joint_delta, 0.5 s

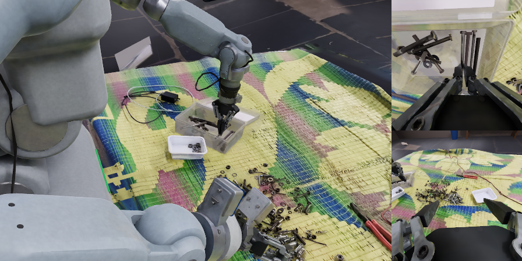R joints -121 49 42 115 33 -2 -7, 295 -318 234, 77 24 -59, 29 -96 -2, 101. L joints 15 -63 47 -46 -144 32 -61, 471 233 40, -15 -1 -99, 55 -83 -7, 6. Camera -22 -692 809, 32 74 -59, 92 -40 0

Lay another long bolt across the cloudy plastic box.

L506480508540517509531513
